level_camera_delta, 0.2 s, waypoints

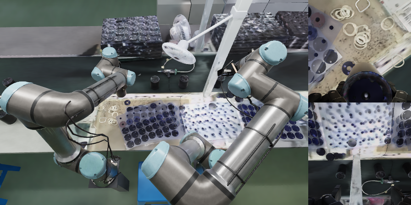R 371 614 553, -1 88 48, -100 -1 1, 88. L -242 898 701, 0 100 0, -81 0 59, 73. Camera 1039, 0 84 54, 100 0 0

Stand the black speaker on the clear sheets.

L576502415500500500459
